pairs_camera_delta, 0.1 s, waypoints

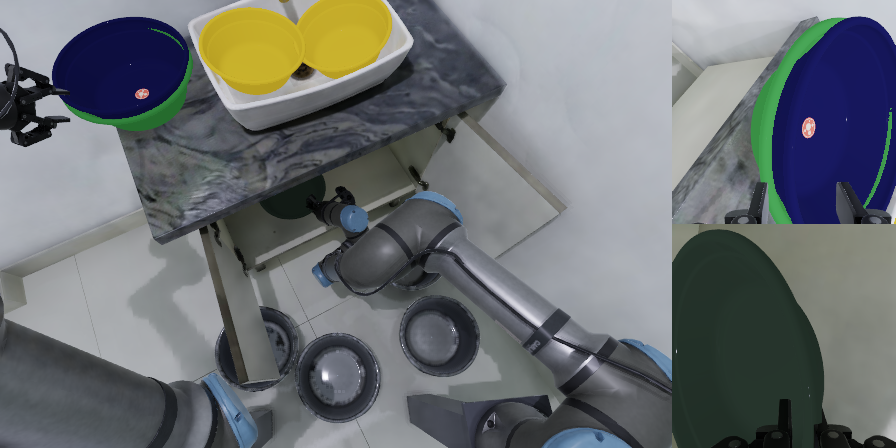R -90 -59 1321, -47 -15 87, 56 71 43, 14. L -541 -233 717, 20 -32 92, 25 -90 -37, 47. Camera 752, 0 -38 -93

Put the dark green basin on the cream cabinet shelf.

R: position x=-53 y=+40 z=+22 rotation rx=+1.1 ry=-0.6 rz=+0.9 grip=-14 | L: position x=+0 y=+0 z=+0 rotation rx=-0.5 ry=+0.1 rz=-0.4 grip=+1
